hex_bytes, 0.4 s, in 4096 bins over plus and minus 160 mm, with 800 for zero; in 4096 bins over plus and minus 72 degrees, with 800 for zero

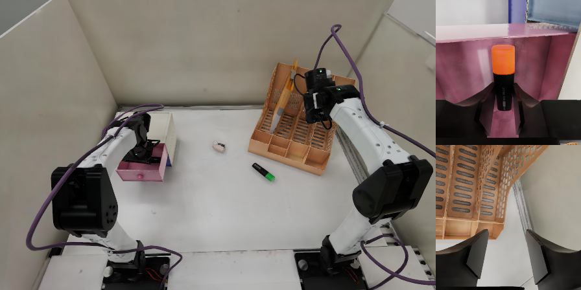R 381 532 551, 52 61 60, 84 -48 -24, 54. L -272 685 477, -32 91 26, 2 -27 96, 26. Camera 795, 0 78 62, 100 0 0

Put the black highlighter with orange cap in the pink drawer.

8008008008008008006958047F57FE805800802FFF
